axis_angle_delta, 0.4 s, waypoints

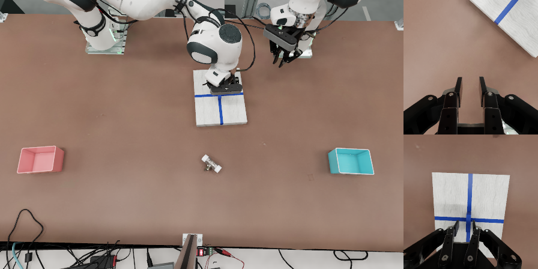R 344 115 92, -2 2 -100, 9 -100 -2, 40. L 288 337 230, 18 0 -98, -71 -69 -13, 26. Camera 837 30 933, -31 0 -95, -2 100 0

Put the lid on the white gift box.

right position: -1.0 -9.6 7.0; rotation: -0.64 0.76 0.10 2.3; gripper: 4.0
left position: 0.0 0.0 0.0; gripper: 2.6
